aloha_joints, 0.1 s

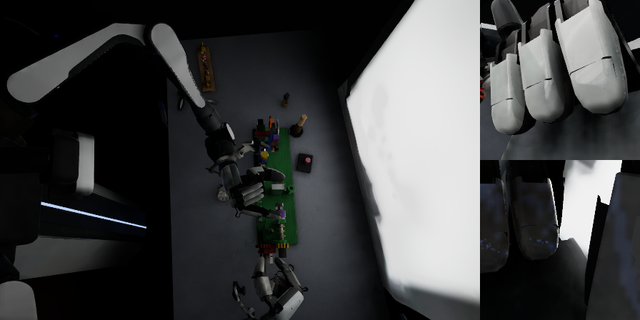R joints -59 -60 71 13 33 16, 433 -181 88, 10 99 1, -88 9 46, 30, tips 33 100 70, 35 44 75, 22 72 5, 35 72 -11, 50 70 -24. L joints 44 -88 81 35 -72 133, 465 -23 192, 75 -50 -43, -31 -84 44, 92, tips 28 -133 75, 33 -13 79, 19 -71 12, 34 -70 -2, 41 -78 -26. Camera 358 -130 866, 3 29 -96, 99 -11 0
[0.770, -1.540, 1.412, 0.618, -1.261, 2.321, 0.98, 0.028, -0.133, 0.075, 0.033, -0.013, 0.079, 0.019, -0.071, 0.012, 0.034, -0.070, -0.002, 0.041, -0.078, -0.026, -1.033, -1.045, 1.247, 0.224, 0.574, 0.285, 0.32, 0.033, 0.100, 0.070, 0.035, 0.044, 0.075, 0.022, 0.072, 0.005, 0.035, 0.072, -0.011, 0.050, 0.070, -0.024]

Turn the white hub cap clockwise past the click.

[0.770, -1.540, 1.412, 0.618, -1.261, 2.321, 1.00, 0.028, -0.132, 0.075, 0.033, -0.013, 0.079, 0.019, -0.071, 0.012, 0.034, -0.070, -0.002, 0.041, -0.078, -0.026, -1.109, -1.085, 1.233, 0.320, 0.791, 0.135, 0.39, 0.033, 0.100, 0.070, 0.035, 0.044, 0.075, 0.022, 0.072, 0.005, 0.035, 0.072, -0.011, 0.050, 0.070, -0.024]
